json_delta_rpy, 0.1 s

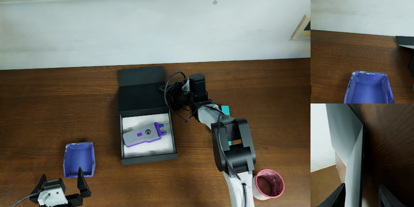R 604 -43 25, 51 74 -43, -37 -26 -89, 34. L 241 275 171, 98 14 -16, 15 -99 3, 103. Camera 60 -7 941, 47 0 -88, -3 -100 -1

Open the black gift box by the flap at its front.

{"right": {"position": {"x": 0.3, "y": 0.4, "z": 0.3}, "grip": 0.33}}
